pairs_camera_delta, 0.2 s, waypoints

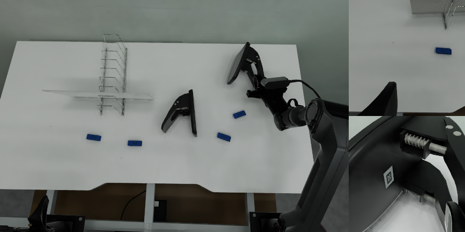R 313 -142 870, -21 -76 61, 98 -14 16, 14. L -331 184 495, -3 -55 84, 100 2 5, 100. Camera 829, 0 -31 -95

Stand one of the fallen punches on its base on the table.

R: position x=+0 y=-4 z=-12 rotation rx=-1.1 ry=+1.1 rz=-0.8 grip=-13
